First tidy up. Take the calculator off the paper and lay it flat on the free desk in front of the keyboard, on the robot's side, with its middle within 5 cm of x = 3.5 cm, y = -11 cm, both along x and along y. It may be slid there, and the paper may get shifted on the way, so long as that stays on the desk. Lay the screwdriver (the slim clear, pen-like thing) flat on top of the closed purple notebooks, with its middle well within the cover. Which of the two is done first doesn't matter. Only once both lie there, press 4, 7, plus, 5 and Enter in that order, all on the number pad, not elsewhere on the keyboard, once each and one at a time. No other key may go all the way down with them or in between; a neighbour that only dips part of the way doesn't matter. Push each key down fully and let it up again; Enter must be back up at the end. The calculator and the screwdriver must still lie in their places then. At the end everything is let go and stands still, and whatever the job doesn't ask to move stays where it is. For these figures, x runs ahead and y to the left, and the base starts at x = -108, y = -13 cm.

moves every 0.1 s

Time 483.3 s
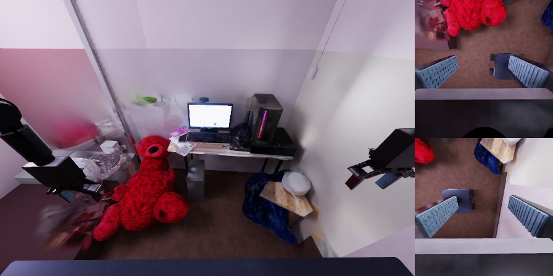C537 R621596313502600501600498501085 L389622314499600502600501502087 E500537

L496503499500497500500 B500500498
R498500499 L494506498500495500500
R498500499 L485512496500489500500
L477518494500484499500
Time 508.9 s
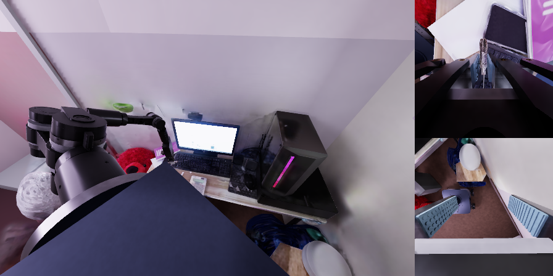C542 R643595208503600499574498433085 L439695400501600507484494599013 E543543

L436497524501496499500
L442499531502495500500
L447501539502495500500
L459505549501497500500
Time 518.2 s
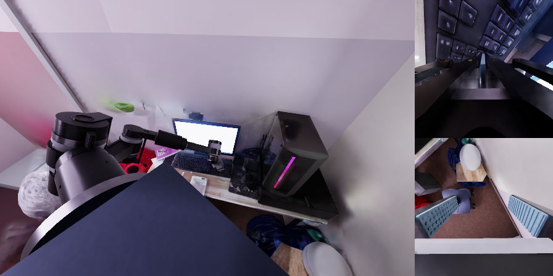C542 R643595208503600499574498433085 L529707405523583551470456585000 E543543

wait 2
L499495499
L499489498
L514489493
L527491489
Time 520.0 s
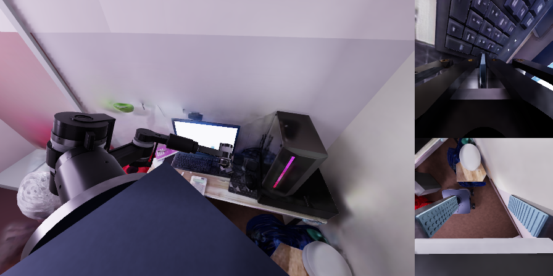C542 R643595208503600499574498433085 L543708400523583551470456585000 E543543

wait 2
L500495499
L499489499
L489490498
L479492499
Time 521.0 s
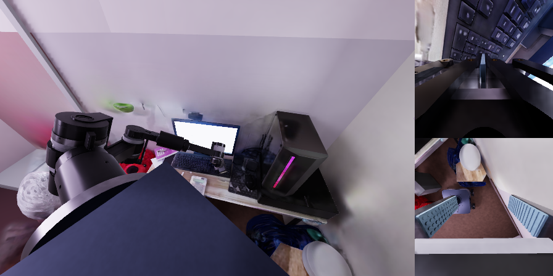C542 R643595208503600499574498433085 L533706399523583551470456585000 E543543

L501506501
L501505501
L500503500
L500502500
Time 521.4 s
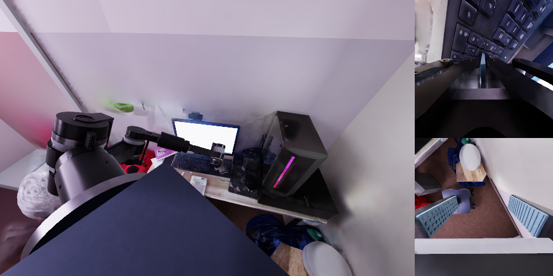C542 R643595208503600499574498433085 L533708399523583551470456585000 E543543

L500502500
L500502500
hold
hold
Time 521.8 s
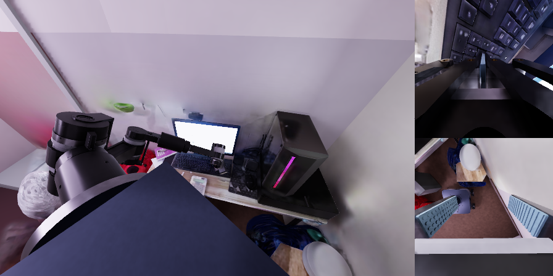C542 R643595208503600499574498433085 L533708399524583551470456585000 E543543

hold
hold
L499495499
L499490498
L508490490
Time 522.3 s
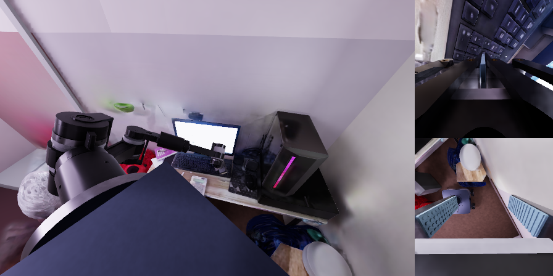C542 R643595208503600499574498433085 L533706398523583551470456585000 E543543

L515493482
L519499479
L519505479
L511507488
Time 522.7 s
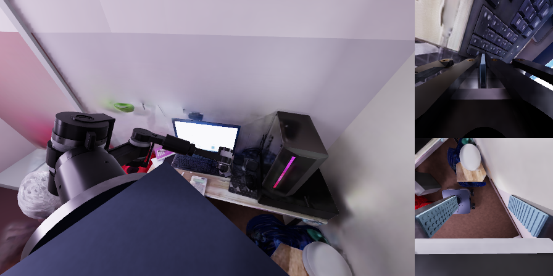C542 R643595208503600499574498433085 L541706390524583551470457585000 E543543

L503507497
L500506501
L500504500
L500503500
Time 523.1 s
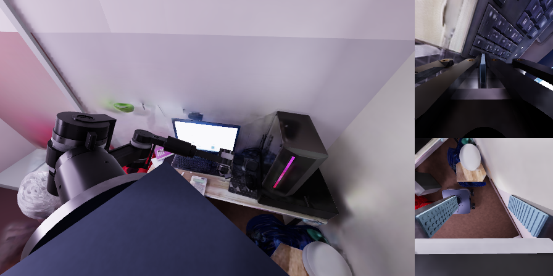C542 R643595208503600499574498433085 L541708390523583551470456585000 E543543

L500503501
L500503501
L500502500
hold
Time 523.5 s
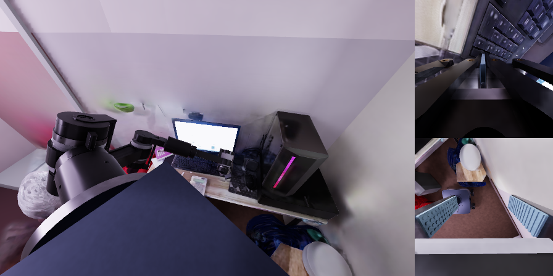C542 R643595208503600499574498433085 L541709391523583551470456585000 E543543

hold
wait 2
L500495499
L500490499
L498482496499500500514
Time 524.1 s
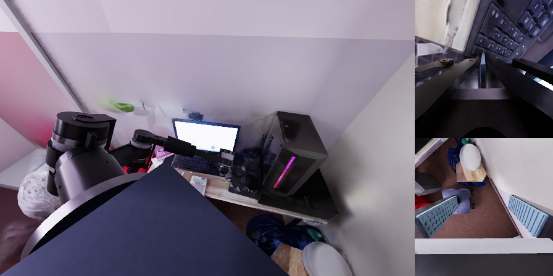C542 R643595208503600499574498433085 L541707389524583550471457585000 E543543

L496474493498500500506
L494478488489500505527
L490485485481500510522
L488484483477500511540
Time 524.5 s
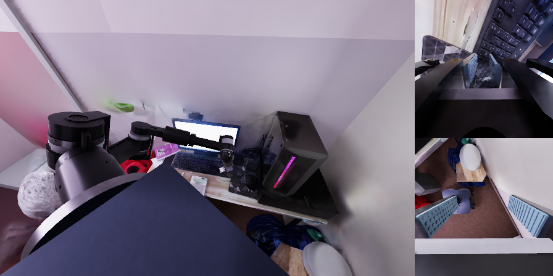C542 R643595208503600499574498433085 L537699383515594532475472593028 E543543

L487484479475500512535
L490486482479499510540
L493489484484499508528
L496493489489499505523
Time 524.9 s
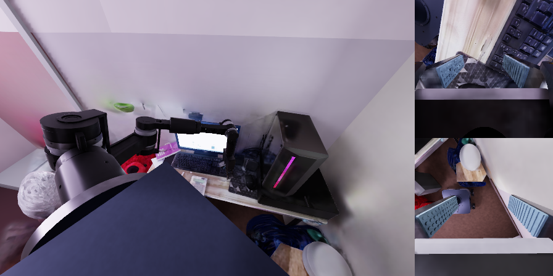C542 R643595208503600499574498433085 L532694376501600504477497597074 E543543

L498495494493499503513
L499498497497500501507
hold
hold
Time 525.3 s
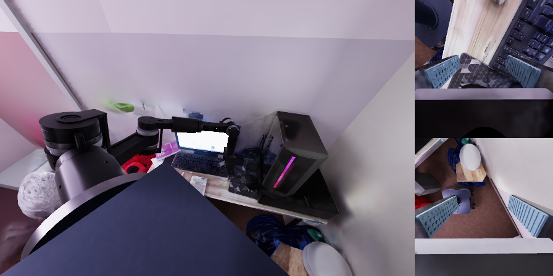C542 R643595208503600499574498433085 L532694374500600499477501597082 E543543

hold
hold
hold
hold
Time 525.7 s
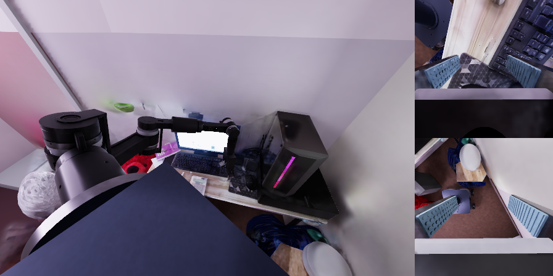C542 R643595208503600499574498433085 L532694374500600499477501597082 E543543

hold
hold
hold
hold
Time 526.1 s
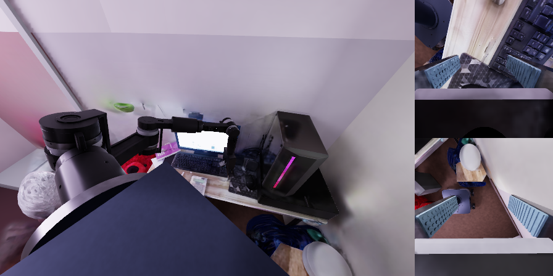C542 R643595208503600499574498433085 L532693374500600499477501597082 E543543

hold
hold
hold
hold
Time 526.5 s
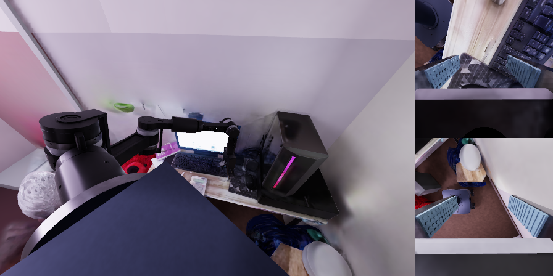C542 R643595208503600499574498433085 L532693374500600499477501597082 E543543

done
